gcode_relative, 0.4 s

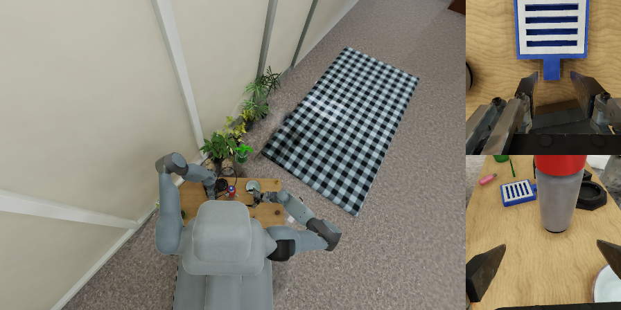R 300 -130 159, 7 81 -57, 100 -9 0, 101. L 301 112 94, -25 -5 -97, -19 98 0, 37. Camera -4 -20 1557, 42 -1 -91, 2 -100 2

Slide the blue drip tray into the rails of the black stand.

T1 G91 G1 X0.0 Y0.0 Z0.0 A0.0 B0.0 C0.0 S101.4
T2 G91 G1 X-2.3 Y-1.3 Z-9.5 A0.0 B-0.1 C-0.2 S36.5
